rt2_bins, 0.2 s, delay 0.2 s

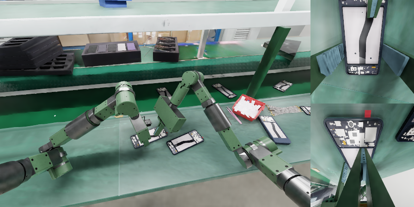R 553 -6 23, -20 40 -89, -90 -44 0, 0. L 535 57 15, 8 -16 -98, -90 -44 -1, 70. Base. Camera 138 3 565, 75 0 -66, 1 -100 1

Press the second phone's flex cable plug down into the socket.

0 133 121 144 129 126 128 255 128 128 128 128 128 128 168 128 128 128
